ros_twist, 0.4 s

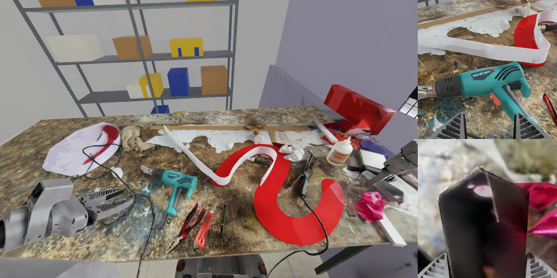R 337 -678 38, 16 1 -99, -33 94 -4, 78. L 162 326 182, 68 -46 -58, -56 -83 0, 50. Base. Camera -103 25 629, 79 5 -62, 4 -100 -3

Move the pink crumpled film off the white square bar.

right_twist: {linear: {x: -0.009, y: -0.005, z: -0.005}, angular: {x: -0.01, y: 0.01, z: -0.01}}
right_gripper: {position: 0.074}
left_twist: {linear: {x: 0.000, y: 0.000, z: 0.000}, angular: {x: 0.00, y: 0.00, z: 0.00}}
left_gripper: {position: 0.051}
cmd_vel: {linear: {x: 0.000, y: 0.000}, angular: {z: 0.000}}
